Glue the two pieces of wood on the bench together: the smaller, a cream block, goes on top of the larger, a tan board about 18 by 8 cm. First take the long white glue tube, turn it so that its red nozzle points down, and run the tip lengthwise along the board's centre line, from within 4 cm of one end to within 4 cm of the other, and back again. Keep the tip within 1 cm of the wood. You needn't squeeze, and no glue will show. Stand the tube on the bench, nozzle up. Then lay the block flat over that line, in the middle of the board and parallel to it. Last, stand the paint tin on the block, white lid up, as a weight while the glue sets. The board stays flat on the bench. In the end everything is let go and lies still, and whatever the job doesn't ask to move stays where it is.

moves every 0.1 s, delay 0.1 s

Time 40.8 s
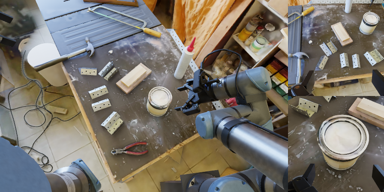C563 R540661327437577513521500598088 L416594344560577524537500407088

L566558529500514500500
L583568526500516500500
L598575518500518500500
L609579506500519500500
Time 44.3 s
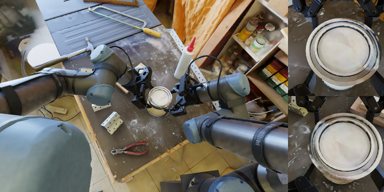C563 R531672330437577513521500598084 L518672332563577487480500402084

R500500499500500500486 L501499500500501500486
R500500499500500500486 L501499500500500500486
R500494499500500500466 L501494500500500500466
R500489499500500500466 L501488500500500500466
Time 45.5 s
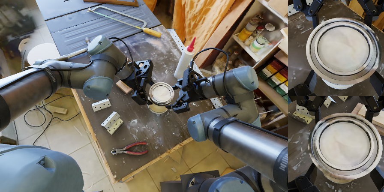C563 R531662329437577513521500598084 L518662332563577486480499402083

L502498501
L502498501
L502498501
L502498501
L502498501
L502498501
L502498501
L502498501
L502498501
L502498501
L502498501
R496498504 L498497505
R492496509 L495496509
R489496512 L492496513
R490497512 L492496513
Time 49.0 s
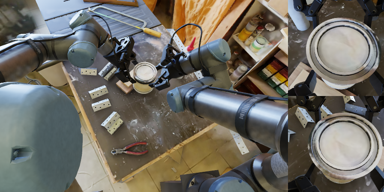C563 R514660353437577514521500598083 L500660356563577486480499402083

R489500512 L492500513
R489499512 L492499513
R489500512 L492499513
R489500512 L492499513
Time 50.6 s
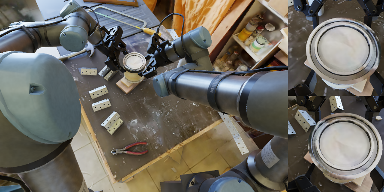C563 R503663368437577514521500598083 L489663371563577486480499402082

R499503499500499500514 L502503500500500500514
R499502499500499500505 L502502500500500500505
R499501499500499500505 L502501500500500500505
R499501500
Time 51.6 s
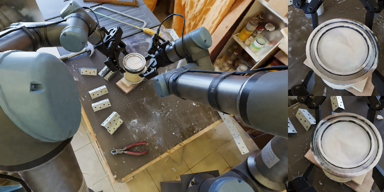C563 R504663367437577513520500598088 L488663371563577486479499402087

R511487498 L488486503
R511487498 L489485503
R511487498 L488485503
R511487498 L489485503
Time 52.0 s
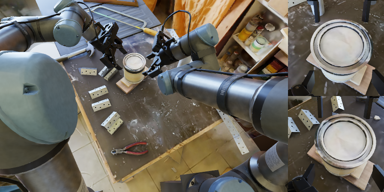C563 R507658367437577513520500598088 L485659371563577486479499402087

R511486498 L488486503
R511486498 L489486503
R511486499 L488486503
R510486499 L489486503
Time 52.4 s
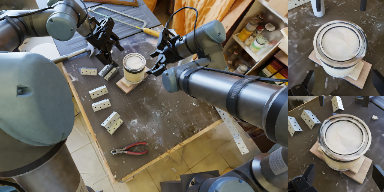C563 R511654366437577513520500598088 L481654372563577486479499402087

R507491500 L492490502
R503495500 L496494501
L498498501
L498498501
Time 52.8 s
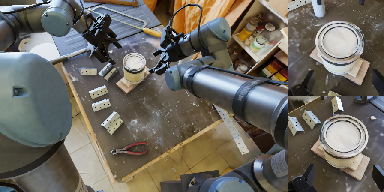C563 R513651365437577513520500598088 L479651373563577486479499402087

L498498501
hold
hold
hold
hold
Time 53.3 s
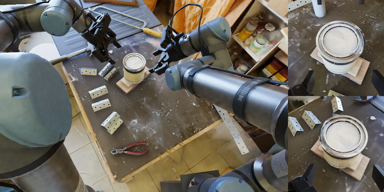C563 R513651366437577513520500598088 L479651373563577486479499402087

hold
hold
hold
hold
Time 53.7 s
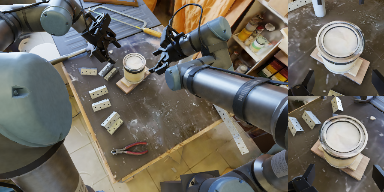C563 R513651366437577513520500598088 L479651373563577486480500402087

hold
hold
hold
hold
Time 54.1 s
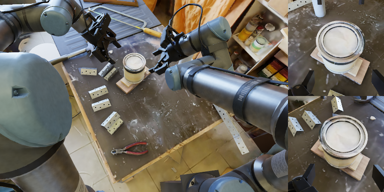C563 R513651366437577513520500598088 L479651373563577486480500402087

hold
hold
hold
hold
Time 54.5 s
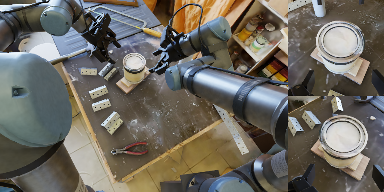C563 R513651366437577513520500598088 L479651373563577486480500402087

done
